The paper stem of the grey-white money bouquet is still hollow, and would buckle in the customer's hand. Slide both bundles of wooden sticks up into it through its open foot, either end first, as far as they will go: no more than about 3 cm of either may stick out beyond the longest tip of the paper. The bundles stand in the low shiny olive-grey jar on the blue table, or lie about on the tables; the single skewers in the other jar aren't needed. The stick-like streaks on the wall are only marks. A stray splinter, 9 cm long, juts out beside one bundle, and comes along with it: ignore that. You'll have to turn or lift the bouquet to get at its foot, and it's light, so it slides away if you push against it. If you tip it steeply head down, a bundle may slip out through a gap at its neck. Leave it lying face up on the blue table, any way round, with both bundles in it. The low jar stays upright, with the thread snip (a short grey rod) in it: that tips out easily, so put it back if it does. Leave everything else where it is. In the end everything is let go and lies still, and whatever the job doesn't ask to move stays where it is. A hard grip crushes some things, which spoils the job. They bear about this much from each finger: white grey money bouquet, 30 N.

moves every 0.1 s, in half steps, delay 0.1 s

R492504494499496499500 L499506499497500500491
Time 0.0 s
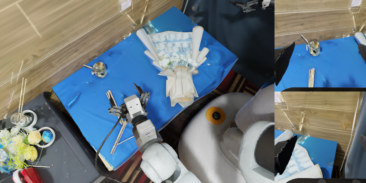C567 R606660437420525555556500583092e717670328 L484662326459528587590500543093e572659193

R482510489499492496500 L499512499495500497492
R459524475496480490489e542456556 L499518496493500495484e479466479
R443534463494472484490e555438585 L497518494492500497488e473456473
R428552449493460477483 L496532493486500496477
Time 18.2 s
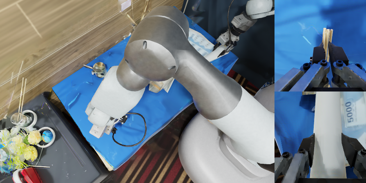C567 R605726401470594482448499585039e709616403 L481723313517597518422502562007e508567300

L492498512504524502500
L498498513503512500500
L497498508e494500487
L500500506e494500487
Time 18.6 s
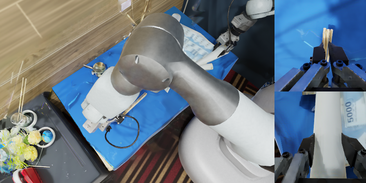C567 R605726401470594482448499585039e709616403 L481723314519597517429501570007e506567296

L500498506
L498498504
L498498504
hold
hold
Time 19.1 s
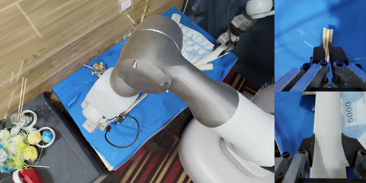C567 R605726401470594482448499585039e709616403 L480722315519597517429501570007e505567295

hold
hold
L509500510
L519500521
L539500543e504490496
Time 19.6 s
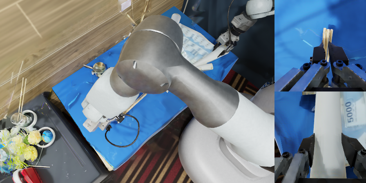C567 R605726401470594482448499585039e709616403 L482722316518597518429501570007e506567296

L551500557e507490499
L561500566
L562500560
L563500559
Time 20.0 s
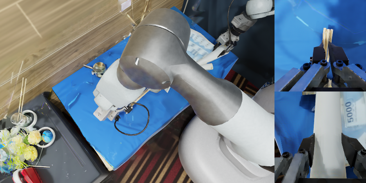C567 R605726401470594482448499585039e709616403 L493722330518597518429500570007e508565298

L563500556
L559502554e504498504
L557502551e497500497
L552500550
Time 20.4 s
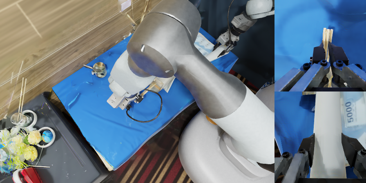C567 R605726401470594482448499585039e709616403 L502722340518597518429500570007e511564302

L551500545
L546504537
L541506531e490510495
L537506529e484514488
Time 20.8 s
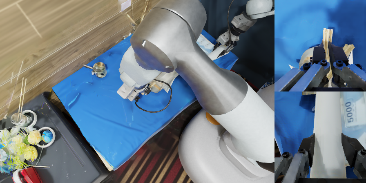C567 R605726401470594482448499585039e709616403 L511723349518597518429500570007e511565304

L536504532
L532504527
L527506521
L516504509e488510492
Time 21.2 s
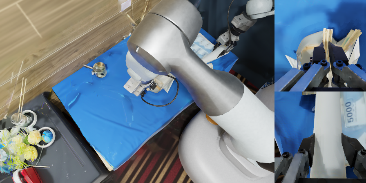C567 R605726401470594482448499585039e709616403 L517723354518597518429500571007e510567303

L507504502e485510486
hold
L503502497
hold
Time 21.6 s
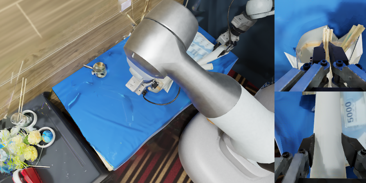C567 R605726401470594482448499585039e709616403 L517723354518597518429500570007e509568303

hold
R500500500500500500532 L501502499500500500514
R500500500500500500532 L501502499500500500512
R500500500500500500525 L501502499500500500509
R500500500500500500509
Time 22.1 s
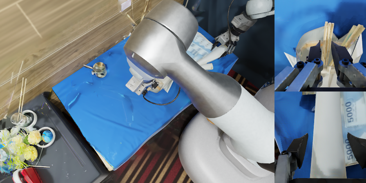C567 R605726401470594482448499585069e709616403 L517723354518597518429500570018e509568303

hold
hold
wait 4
R503488503 L493488493
R507474505 L485476486
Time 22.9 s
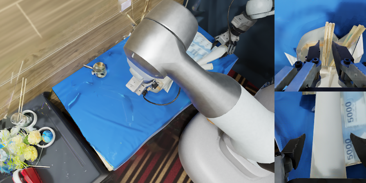C567 R606725401471594482448500585069e711615402 L517722353518597518429501571018e509565300

R513436512 L469446471500500500506
R519406518 L457422458500500500506e506444425
R512390519 L453406459501498501527e513434416
R506390513 L460402464501498501524
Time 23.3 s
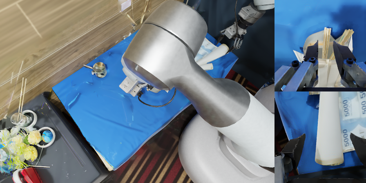C567 R611708403471594481448501585069e715612398 L509707346518597518429500570034e511557290

R498418507 L475426474500500500527
R494446505 L483452483500500500515
R496474501 L494480490500500500508
R496488504 L496492498
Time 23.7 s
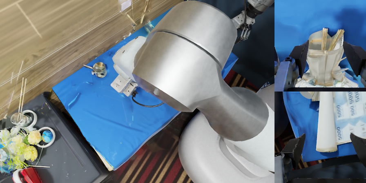C567 R610699404470594482448500585069e718610395 L506698343518597518429500570054e513551283

R499496501
hold
hold
hold
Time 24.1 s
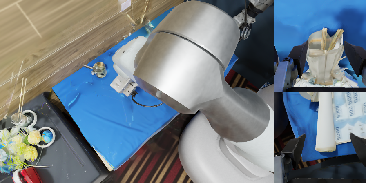C567 R610699404470594482448500585069e718610395 L506698343518597518429500571054e514550282

hold
hold
hold
hold
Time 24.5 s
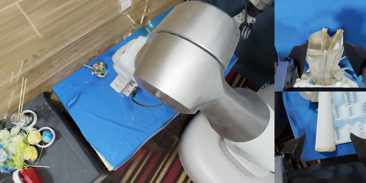C567 R610698404470594482448500585069e718610395 L506698343518597518429500570054e514550282

hold
hold
hold
hold
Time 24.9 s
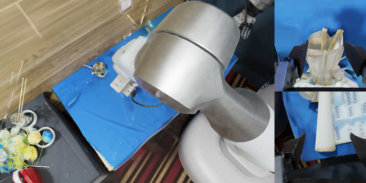C567 R610698404470594482448500585069e718610395 L506698343518597518429500570054e514550282

done
